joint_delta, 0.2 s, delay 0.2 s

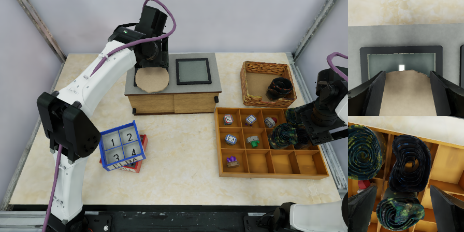R joints -16 86 65 -53 24 61, 281 -432 112, 11 -46 -88, -98 -17 -4, 75. L joints -27 130 130 -50 -20 -21, 523 84 183, 70 1 -71, 2 -100 0, 64. Camera -5 -5 709, 50 2 -87, 0 -100 -2

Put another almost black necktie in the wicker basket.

R472540447590502473501 L509504473560489509501
